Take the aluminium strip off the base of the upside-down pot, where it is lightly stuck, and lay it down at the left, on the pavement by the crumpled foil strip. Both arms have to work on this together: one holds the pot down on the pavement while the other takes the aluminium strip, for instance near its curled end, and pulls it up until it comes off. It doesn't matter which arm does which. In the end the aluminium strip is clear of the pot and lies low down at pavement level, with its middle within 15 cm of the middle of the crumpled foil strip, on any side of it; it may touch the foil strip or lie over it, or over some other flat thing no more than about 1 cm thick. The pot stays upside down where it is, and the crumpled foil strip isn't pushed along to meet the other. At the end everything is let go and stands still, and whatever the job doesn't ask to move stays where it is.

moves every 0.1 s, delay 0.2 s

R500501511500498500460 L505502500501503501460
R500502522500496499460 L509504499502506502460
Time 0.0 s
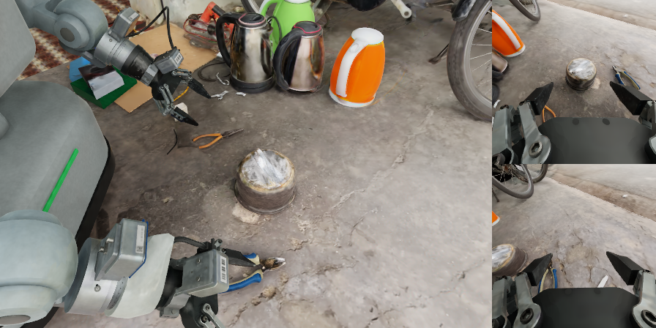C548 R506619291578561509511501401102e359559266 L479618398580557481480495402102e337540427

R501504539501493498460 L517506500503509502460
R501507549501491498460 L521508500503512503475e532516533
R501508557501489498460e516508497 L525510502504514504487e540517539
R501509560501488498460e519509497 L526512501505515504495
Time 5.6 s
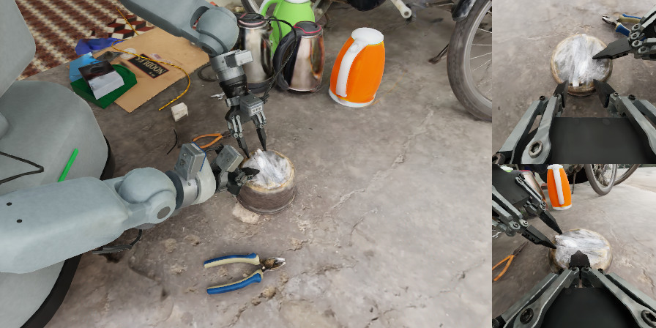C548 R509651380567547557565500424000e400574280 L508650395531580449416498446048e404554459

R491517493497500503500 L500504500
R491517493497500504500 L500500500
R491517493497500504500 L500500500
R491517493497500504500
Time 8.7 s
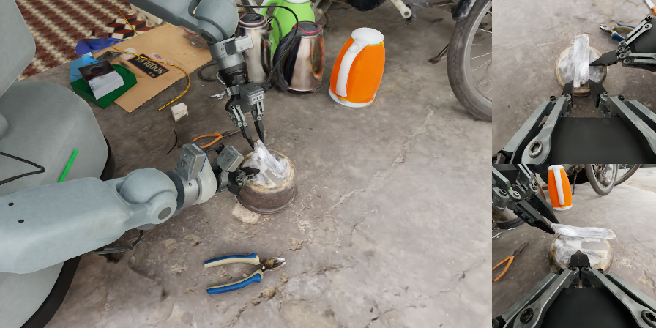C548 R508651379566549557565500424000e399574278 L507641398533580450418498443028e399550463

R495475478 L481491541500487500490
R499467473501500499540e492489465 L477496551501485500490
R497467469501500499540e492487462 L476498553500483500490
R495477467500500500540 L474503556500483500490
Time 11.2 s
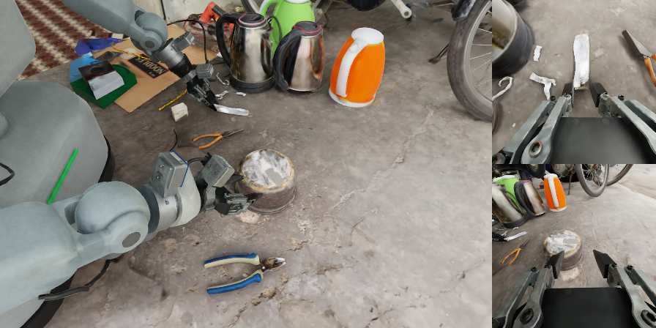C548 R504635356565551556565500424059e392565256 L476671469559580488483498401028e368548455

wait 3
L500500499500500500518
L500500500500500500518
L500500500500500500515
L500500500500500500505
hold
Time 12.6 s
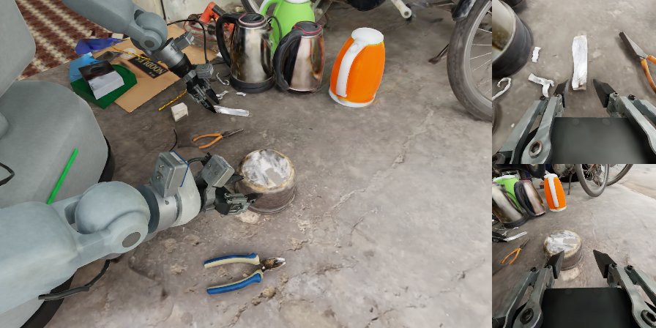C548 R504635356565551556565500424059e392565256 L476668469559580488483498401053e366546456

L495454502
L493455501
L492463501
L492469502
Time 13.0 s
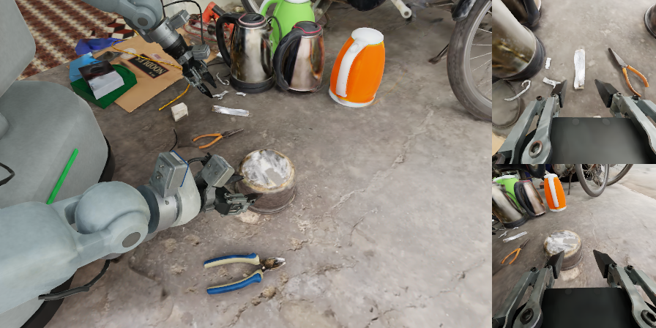C548 R504635356565551556565500424059e392565256 L473652469559580488483497401054e359537459

L495484501
L499494501
hold
hold
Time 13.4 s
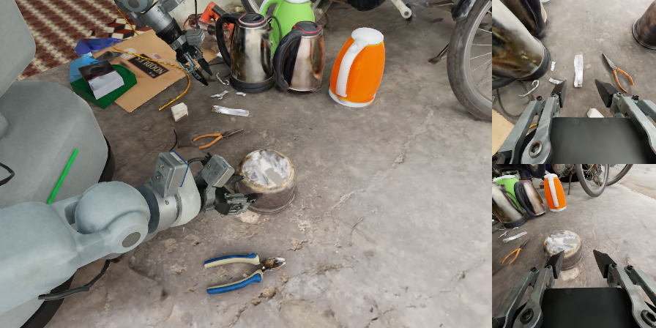C548 R504635356565551556565500424059e392565256 L472644469559580488483498401054e355532460

L499500502
L499500502
hold
hold
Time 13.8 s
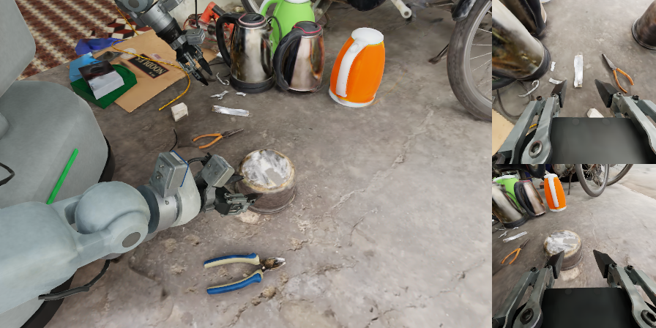C548 R504635356565551556565500424059e392565256 L472644470559580488483498401054e355532460

hold
hold
hold
hold
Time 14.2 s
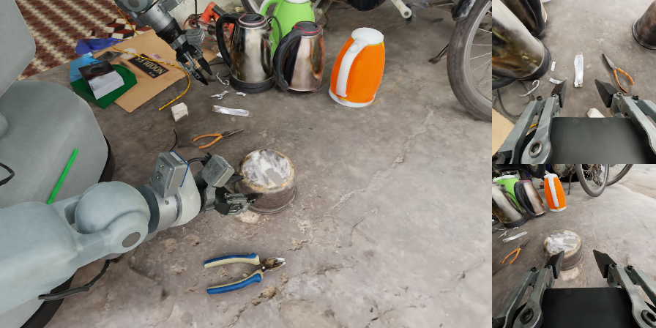C548 R504635356565551556565500424059e392565256 L472644470559580488483498401054e355531460

hold
hold
hold
hold
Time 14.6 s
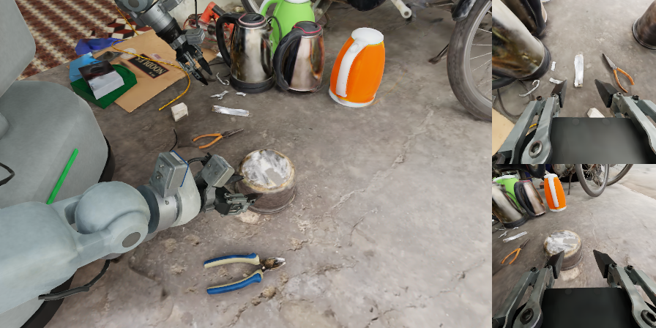C548 R504635356565551556565500424059e392565256 L472644470559580488483498401054e355531460

done
